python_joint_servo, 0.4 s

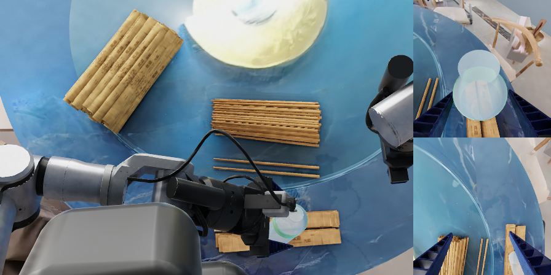R joints -81 -109 88 -114 -90 70 28, 272 -475 175, 0 -26 -96, -100 2 0, 91. L joints -69 15 -82 -99 60 29 87, 148 -276 117, -21 -82 -54, -98 18 11, 88. Camera 96 -105 1084, 24 -2 -97, -9 -100 0
right.servo_j([-1.409, -1.898, 1.542, -1.989, -1.565, 1.226, 0.492])
right.gripper.move(0.091)
left.servo_j([-1.207, 0.261, -1.436, -1.726, 1.044, 0.508, 1.511])
left.gripper.move(0.088)

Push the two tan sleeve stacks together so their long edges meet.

right.gripper.move(0.092)
left.servo_j([-1.214, 0.302, -1.427, -1.772, 1.053, 0.518, 1.504])
left.gripper.move(0.103)
